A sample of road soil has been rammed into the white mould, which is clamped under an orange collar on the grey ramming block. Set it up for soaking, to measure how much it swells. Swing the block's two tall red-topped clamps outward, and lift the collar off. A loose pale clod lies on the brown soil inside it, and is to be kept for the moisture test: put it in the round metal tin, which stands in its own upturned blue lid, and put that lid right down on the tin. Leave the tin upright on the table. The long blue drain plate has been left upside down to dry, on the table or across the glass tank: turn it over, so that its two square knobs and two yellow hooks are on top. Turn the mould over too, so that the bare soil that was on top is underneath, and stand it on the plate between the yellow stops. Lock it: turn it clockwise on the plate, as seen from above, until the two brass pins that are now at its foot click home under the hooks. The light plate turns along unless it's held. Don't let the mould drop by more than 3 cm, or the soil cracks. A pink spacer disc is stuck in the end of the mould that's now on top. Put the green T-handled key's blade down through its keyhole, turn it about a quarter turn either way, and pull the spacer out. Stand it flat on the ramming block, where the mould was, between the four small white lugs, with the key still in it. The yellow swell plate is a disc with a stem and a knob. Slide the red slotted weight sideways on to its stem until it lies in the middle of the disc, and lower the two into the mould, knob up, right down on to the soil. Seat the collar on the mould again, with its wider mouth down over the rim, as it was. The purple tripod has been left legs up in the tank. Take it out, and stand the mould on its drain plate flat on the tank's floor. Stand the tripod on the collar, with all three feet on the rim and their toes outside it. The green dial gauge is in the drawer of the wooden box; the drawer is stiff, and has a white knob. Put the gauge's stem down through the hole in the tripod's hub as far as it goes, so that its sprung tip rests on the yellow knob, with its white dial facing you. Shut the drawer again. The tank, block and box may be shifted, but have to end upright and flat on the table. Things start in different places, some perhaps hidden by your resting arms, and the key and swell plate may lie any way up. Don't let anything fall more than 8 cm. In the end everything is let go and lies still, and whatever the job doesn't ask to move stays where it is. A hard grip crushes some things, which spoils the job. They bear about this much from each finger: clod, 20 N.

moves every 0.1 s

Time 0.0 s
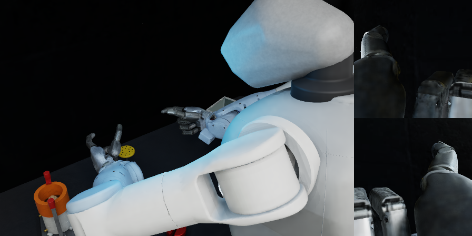C533 R492663497403498475521443420095e612619478 L445661469522491597417551523097e467621350

R507494500504497495500 L501495492495504504500
R514489500508493490500 L502490484490508509500
R517487503510492489500 L498486481489509511500
R517487501509492489500 L499487482489509510500
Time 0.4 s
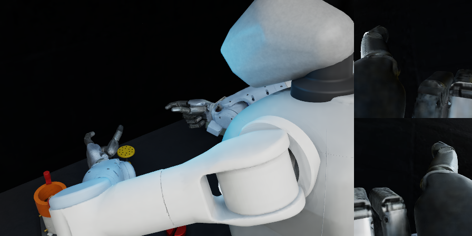C533 R497659497407515467522450416095e618610481 L446658463533507594414544527097e462611342

R517486501509492489500 L500487482489509510500
R517486501509492489500 L500486481489510511500
R517487501509492489500 L500486481489510511500
R517486501510492489500 L500487482489509510500
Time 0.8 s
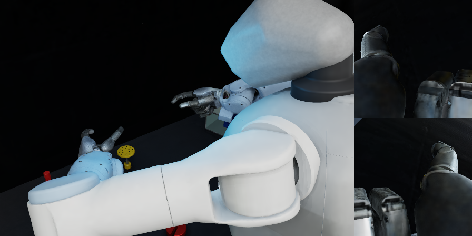C533 R505653498416535459525458413095e625599482 L447652455544529585412535533097e460599334

R517486501510493489500 L500487482488509510500
R517486501509493489500 L500486482488509510500
R517487501509492489500 L500486482489509510500
R517487501509492489500 L501487482489509510500
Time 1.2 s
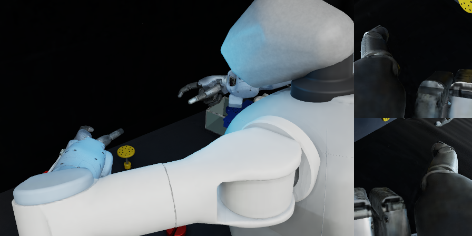C533 R511648498427552457528465411095e631592482 L448648448549548573413529539097e460592327

R517486501509492489500 L501487482489509511500
R516486501509492489500 L501486482489510511500
R516487501509492489500 L501487482489510510500
R517487500510492489500 L500487482489509510500
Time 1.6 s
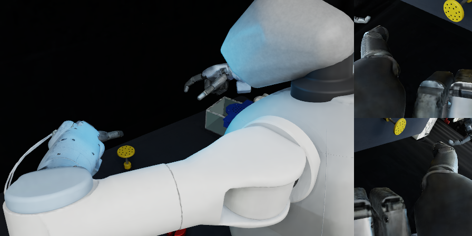C533 R518642498442569457534472410095e636587480 L449643441549567556415523547097e461586321

R517487500510492489500 L501487482489509510500
R516486501509492489500 L501487482489509510500
R516486501509492489500 L501487482489509510500
R516487500509492489500 L501486482489510511500
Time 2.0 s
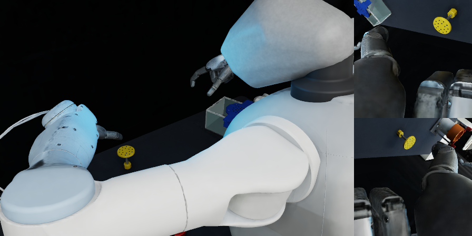C533 R526636498462585463541479411095e639583478 L449637432544583534420519556097e463582317

R517487500510492488500 L501486482489510511500
R517486501510492488500 L501487483489509510500
R516486501509492489500 L502487483489509510500
R516487500509492489500 L502487482489509510500
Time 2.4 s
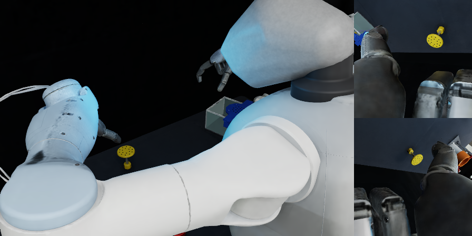C533 R533630499482594472549484414095e640579477 L450632424533593513426518564097e463580315

R516487500509492489500 L501487482489509510500
R516487500510492489500e500486497 L501487483489510511500
R509492500506496494500e500489498 L501492491494506506500
R501497500 L501498498
